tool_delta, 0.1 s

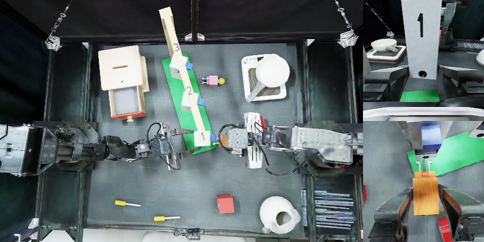R 113 686 15, -60 80 0, 2 1 100, 36. L 10 714 19, 98 12 18, 18 0 -98, 43. Camera 851, -5 99 11, 100 5 0

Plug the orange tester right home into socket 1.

R505507506505500495489 L500500500500500500489
